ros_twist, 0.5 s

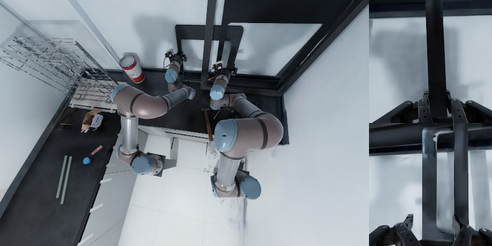R 759 -133 295, 95 -21 -21, 20 98 -5, 76. L 872 236 263, 97 1 -23, -1 100 0, 33. Camera 81 -5 954, 30 14 -94, 18 -98 -9

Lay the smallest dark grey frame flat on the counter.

right_twist: {linear: {x: -0.006, y: 0.055, z: -0.003}, angular: {x: 0.02, y: 0.00, z: 0.06}}
right_gripper: {position: 0.076}
left_twist: {linear: {x: -0.001, y: 0.058, z: 0.000}, angular: {x: 0.00, y: 0.00, z: 0.00}}
left_gripper: {position: 0.000}
